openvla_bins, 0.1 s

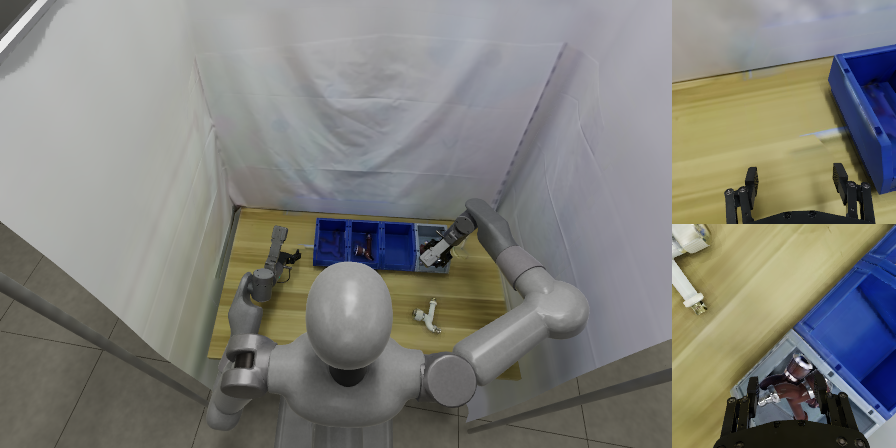R 331 117 1314, -24 53 82, -69 -68 24, 52. L -175 95 1355, 16 -34 93, 98 19 -9, 70. Camera 1282, 3 -54 -84

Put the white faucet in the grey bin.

128 132 126 134 121 116 192 128 128 128 128 128 128 255
